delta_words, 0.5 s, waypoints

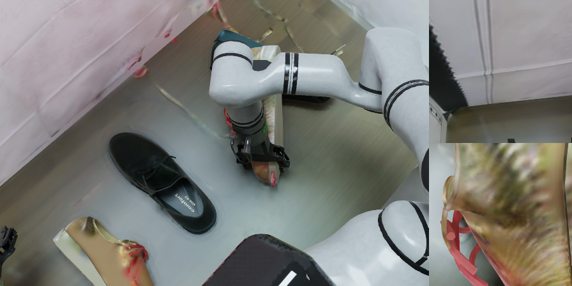R 98 965 250, 22 96 -17, 96 -25 -15, 65. L -373 841 77, -36 81 47, 79 -1 62, 66. Camera 1024, 0 96 29, 100 0 0

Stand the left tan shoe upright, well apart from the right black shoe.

R left 2 away 3 tipaway 0 close 23
